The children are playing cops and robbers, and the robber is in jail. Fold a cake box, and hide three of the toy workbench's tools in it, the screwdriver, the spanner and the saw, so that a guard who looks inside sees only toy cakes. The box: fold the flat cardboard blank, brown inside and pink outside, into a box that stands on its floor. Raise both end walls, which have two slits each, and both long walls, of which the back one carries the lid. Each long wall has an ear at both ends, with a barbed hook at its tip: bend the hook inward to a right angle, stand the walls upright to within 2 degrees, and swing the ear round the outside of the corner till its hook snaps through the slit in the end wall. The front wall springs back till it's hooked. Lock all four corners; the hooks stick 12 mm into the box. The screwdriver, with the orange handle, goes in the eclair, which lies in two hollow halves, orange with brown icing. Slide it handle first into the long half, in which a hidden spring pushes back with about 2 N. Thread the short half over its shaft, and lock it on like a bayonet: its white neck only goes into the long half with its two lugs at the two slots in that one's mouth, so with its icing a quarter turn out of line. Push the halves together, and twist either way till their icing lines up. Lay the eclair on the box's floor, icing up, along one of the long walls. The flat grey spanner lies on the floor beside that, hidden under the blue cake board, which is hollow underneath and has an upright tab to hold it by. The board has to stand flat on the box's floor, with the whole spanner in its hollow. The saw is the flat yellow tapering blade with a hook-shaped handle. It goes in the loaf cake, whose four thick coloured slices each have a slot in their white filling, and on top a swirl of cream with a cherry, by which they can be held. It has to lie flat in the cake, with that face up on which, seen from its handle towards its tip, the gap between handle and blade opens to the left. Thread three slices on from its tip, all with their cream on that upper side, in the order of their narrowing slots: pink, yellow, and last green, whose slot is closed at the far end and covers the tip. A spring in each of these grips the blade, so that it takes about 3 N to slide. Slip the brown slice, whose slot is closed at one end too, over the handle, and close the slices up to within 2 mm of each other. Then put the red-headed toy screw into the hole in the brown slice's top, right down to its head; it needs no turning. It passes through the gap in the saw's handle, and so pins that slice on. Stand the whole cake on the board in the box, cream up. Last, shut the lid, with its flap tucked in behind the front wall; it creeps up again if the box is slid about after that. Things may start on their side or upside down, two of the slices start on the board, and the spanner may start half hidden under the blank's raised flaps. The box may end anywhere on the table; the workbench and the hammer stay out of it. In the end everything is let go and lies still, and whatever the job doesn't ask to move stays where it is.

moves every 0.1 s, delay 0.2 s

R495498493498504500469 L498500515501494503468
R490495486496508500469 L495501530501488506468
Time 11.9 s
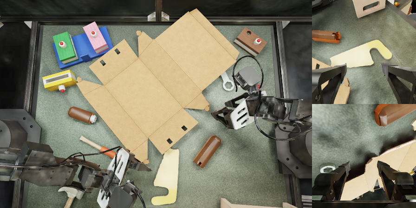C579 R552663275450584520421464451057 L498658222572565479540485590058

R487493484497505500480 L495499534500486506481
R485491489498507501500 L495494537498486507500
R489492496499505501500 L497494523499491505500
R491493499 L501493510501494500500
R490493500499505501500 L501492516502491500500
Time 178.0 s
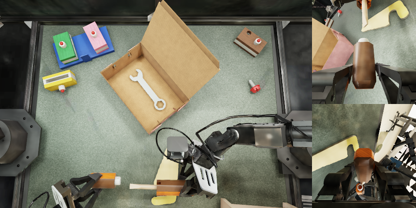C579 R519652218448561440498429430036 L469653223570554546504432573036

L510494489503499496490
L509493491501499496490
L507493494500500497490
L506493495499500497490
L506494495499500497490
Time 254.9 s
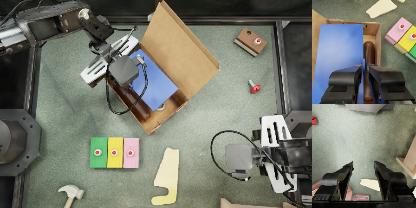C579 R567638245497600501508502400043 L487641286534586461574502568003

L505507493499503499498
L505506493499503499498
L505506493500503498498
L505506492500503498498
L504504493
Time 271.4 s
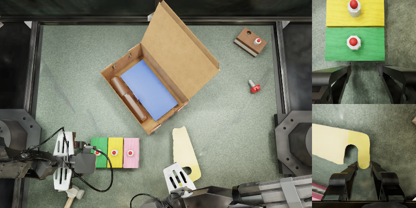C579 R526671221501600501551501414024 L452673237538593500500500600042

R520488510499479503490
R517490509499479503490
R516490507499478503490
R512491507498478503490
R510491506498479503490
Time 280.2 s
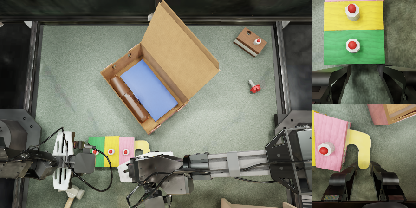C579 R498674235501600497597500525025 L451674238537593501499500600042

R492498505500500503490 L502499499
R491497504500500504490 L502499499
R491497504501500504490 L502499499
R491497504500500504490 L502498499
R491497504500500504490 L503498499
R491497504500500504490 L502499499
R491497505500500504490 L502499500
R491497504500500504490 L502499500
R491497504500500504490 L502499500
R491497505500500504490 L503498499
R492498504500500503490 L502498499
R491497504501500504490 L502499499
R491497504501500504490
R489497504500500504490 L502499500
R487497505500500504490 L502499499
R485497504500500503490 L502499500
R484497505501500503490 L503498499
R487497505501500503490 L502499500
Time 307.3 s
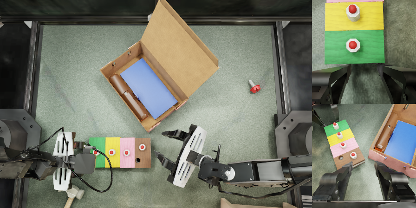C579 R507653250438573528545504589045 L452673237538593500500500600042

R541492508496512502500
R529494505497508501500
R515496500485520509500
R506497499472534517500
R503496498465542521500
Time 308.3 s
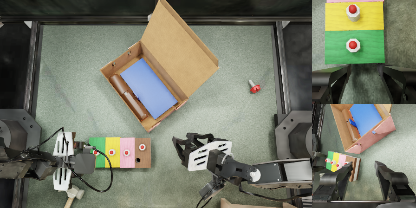C579 R520652254440573533579561508045 L452673237538593500500500600042

R498493496462545524500
R497493497462545524500
R497492498463545524500
R497492498462546524500
R497492498462545524500
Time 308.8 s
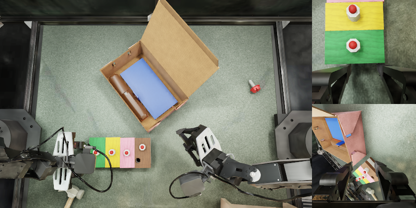C579 R521653254440572535522556420045 L452673237538593500500500600042

R497491499463545524500
R510491507476533516500
R524491514488521508500
R535493519495515503500
R528496514497510502500
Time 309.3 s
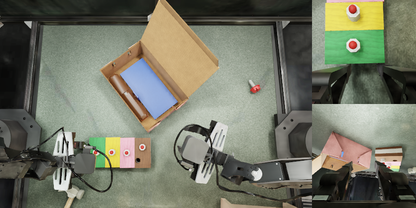C579 R523652254441572537461514409045 L452673237538593500500500600042

R527498516498510501500
R531499520497511501500
R536499525497514501500
R528499520498511501500
R528501519498510500500
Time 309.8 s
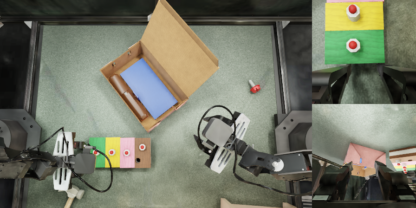C579 R535651262447573543445509417045 L452673237538593500500500600042

R532501521497511501500
R537502526497514501500
R528501520498511500500
R529502519498510500500
R532504519497511500500
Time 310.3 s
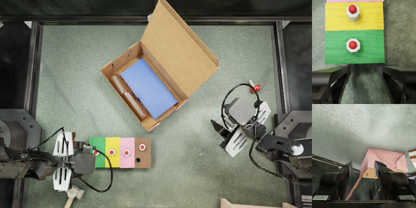C579 R549651272456575549430506429045 L452673237538593500500500600042

R537505522497513500500
R528504517498510500500
R529508515498509499500
R533511516498510499500
R536512518497511500500
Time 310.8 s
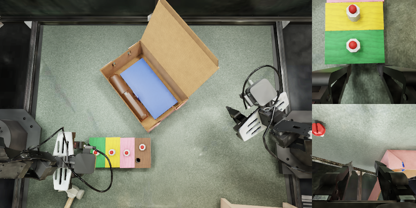C579 R562653280463577553420503440045 L452673237538593500500500600042

R536515518497511500500
R535517516497511499500
R532518514497511499500
R524514510498508499500
R519514508498505499500
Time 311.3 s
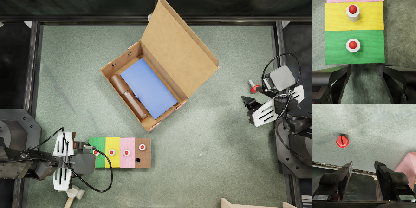C579 R575658287472579555411501454045 L452673237538593500500500600042

R516513506498504500500
R516512506499504499500
R513510504499503499500
R511510503
R510509502499502499500
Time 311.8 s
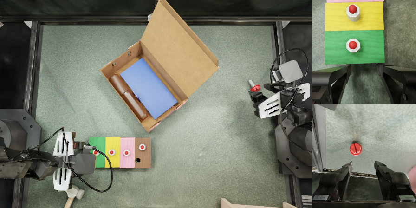C579 R583662291477580555408500462045 L452673237538593500500500600042

R510509502
R509509501499502498500
R509509501
R508508500498502499500
R506506500
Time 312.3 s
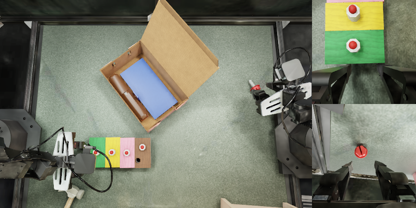C579 R585664293479581555407500464045 L452673237538593500500500600042

R505505499
R504505498
R504505498
R503505498
R502503499
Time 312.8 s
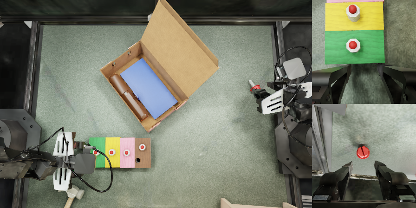C579 R587665293479581555406499466045 L452673237538593500500500600042

hold
hold
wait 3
R499503499
R498505498500501499500
R499509499
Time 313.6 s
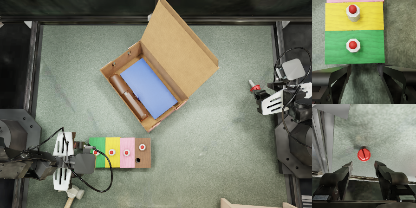C579 R587666293480582554406500466045 L452673237538593500500500600042

R498510498
R498508499
R499507499
R498507499
R499506499
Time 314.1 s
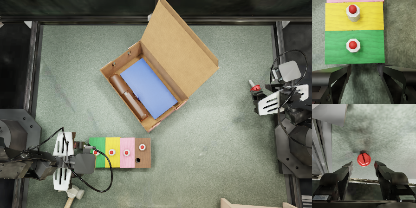C579 R587670293482582555405500468045 L452673237538593500500500600042

R499506499
R499506499
R499504499
R500502499
hold
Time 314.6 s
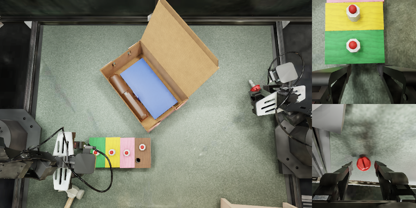C579 R587673293481582554405500468045 L452673237538593500500500600042

hold
hold
hold
hold
hold
hold
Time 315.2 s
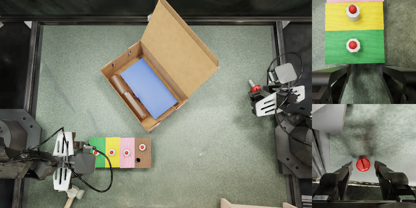C579 R587673292481582554406500467045 L452673237538593500500500600042

hold
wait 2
R499500501500500500460
R499501501500500500460
R500501500500500500468
R499500501500500500474
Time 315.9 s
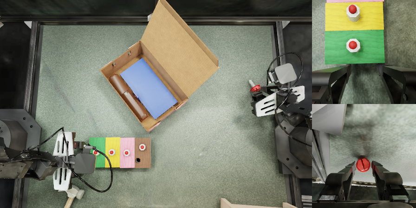C579 R587673292481582554406500467027 L452673237538593500500500600042

R500501500500499500474
R499500500500499500474
R500491500
R501482500
R489467495502498500490
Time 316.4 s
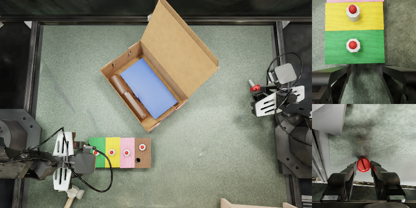C579 R587673292481582554406501465027 L452673237538593500500500600042

R478458490505495500476
R467465481507490499477
R463477478508488498477
R466485480508488497490
R465485481509487497490
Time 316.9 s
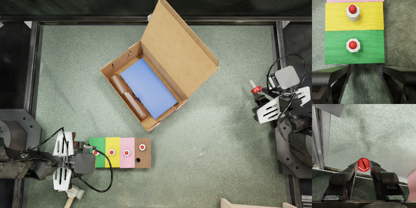C579 R581662288480580557410508458024 L452673237538593500500500600042

R464485481509487496490
R465486481508488497490
R465487480508488497490
R463486478509487497490
R465487479508487497490
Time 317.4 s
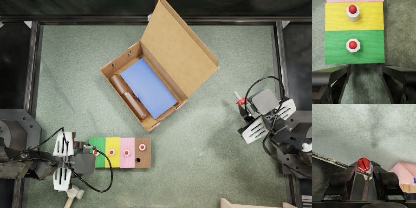C579 R568658278475575562421520443024 L452673237538593500500500600042

R464486478508487498490
R463486478509487497490
R465487478508488497490
R465486478508487497490
R463485477508486497490
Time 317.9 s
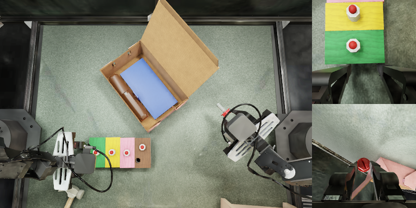C579 R553654268467568565436535431024 L452673237538593500500500600042

R466486478508487498490
R465485477508487498490
R463485476508487498490
R465486477507488498490
R464487478507488498490
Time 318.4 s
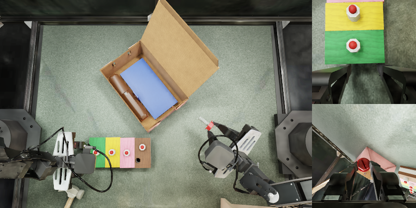C579 R541651260461564566453548426024 L452673237538593500500500600042

R461487477508487498490
R464488478507487499490
R463489479507487499490
R460490479507486498490
R463491480506488499490
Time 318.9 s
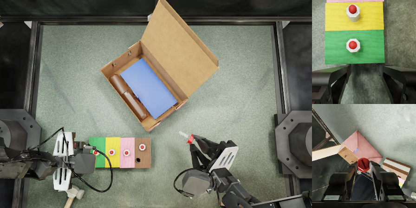C579 R528649252453559565471560425024 L452673237538593500500500600042

R462492479506488499490
R459493479507486498490
R462493480506487499490
R475491487516479487490
R486489493526471474490
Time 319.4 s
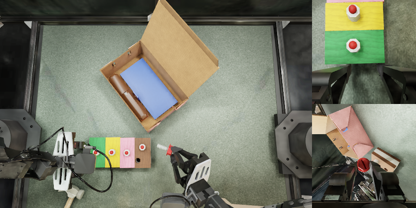C579 R511651243444556562494571430024 L452673237538593500500500600042

R492488496532466467490
R494488496533465466490
R494488496533465466490
R494488496533465466490
R495489496533465466490
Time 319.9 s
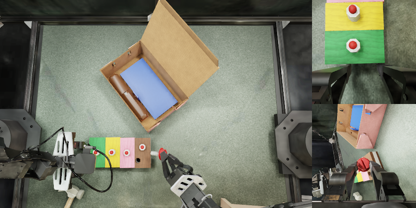C579 R509651243443556560562577487024 L452673237538593500500500600042

R496489496534465466490
R496490496534465466490
R497490496534465465490
R498491498534465465490
R498491498534465465490
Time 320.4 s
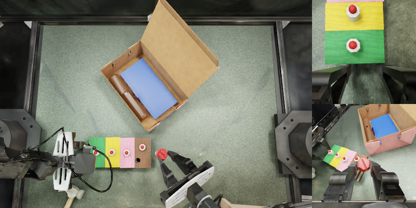C579 R508650242443557559579516559024 L452673237538593500500500600042

R485494493525473477490
R471494486515481489490
R466494485508487496490
R466493487506489498490
R469493489505491499490
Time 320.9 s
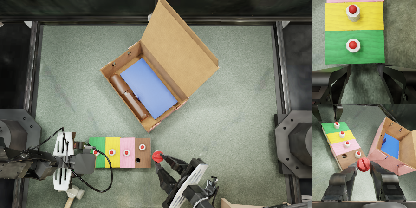C579 R503652239442557558548466581024 L452673237538593500500500600042

R472492491504492500490
R476491492503493501490
R482489495502495502490
R488491498501497502490
R491493499
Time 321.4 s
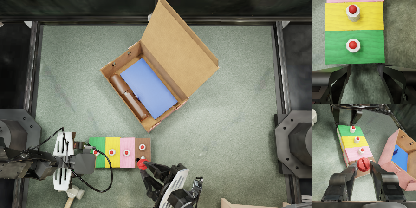C579 R493655234437556554535458584024 L452673237538593500500500600042

R492494500
R492494500500499503490
R492493500500500504490
R493496501
R494496500
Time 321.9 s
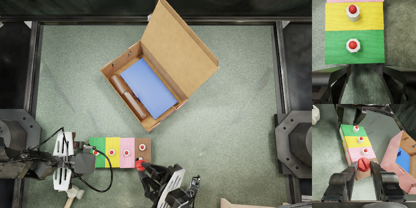C579 R492657233437555554533456584024 L452673237538593500500500600042

R496497501
R496496500
R497497501
R497496501
R497495500
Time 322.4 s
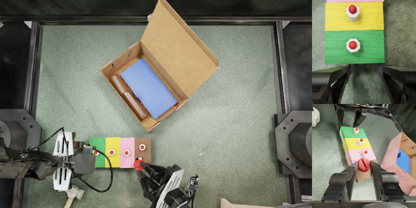C579 R491657233436553555534456583024 L452673237538593500500500600042

R498497501
R497496500
R497496501
R497496501
R497496501
R497496500
R497496500
R497496501
R498495500
R498492498498499501490
R497493498499498503490
R496493498500498505490
R496493498501497506490
R497493498503496506490
R497492498503496506490
R497491499503496507490
R498491499502498505490
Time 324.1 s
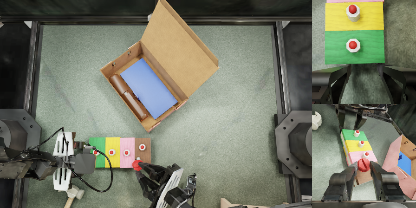C579 R490658233431548553534457583024 L452673237538593500500500600042

R498490500502499503490
R498489499
R499490499
R498489500
R499490500
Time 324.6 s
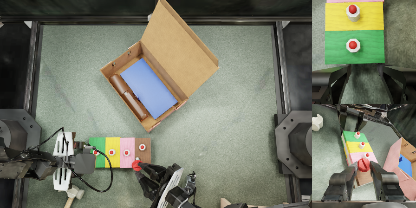C579 R490658233429545553534456583024 L452673237538593500500500600042

R499491500
R499492499
R499492498
R499494498
R500497500
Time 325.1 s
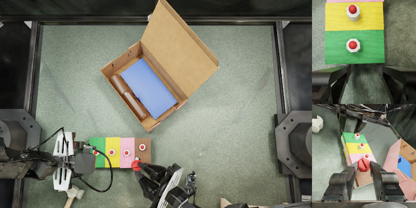C579 R489657233428544553534456583024 L452673237538593500500500600042

hold
hold
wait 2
R501502498501499500490
R503505497502498500490
R503505498
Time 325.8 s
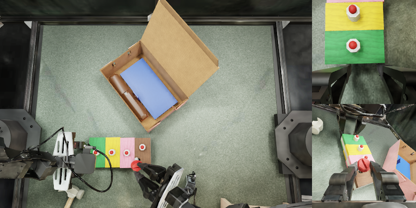C579 R489655233428544553534456583024 L452673237538593500500500600042

R502504498
R501504499
R501505499
R501506498
R501508498
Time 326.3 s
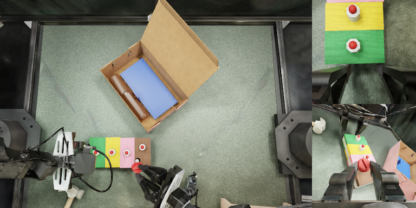C579 R490656231426543552533455583024 L452673237538593500500500600042

R501508498
R501510498
R501512499
R501513499
R500511501
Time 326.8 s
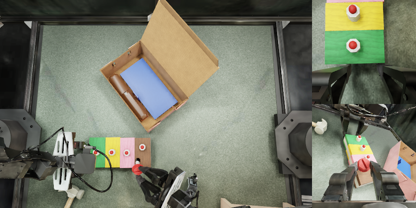C579 R490656230426542552533456583024 L452673237538593500500500600042

R500510500
R500509500
R500509500
R499509501
R499506500
R499505500
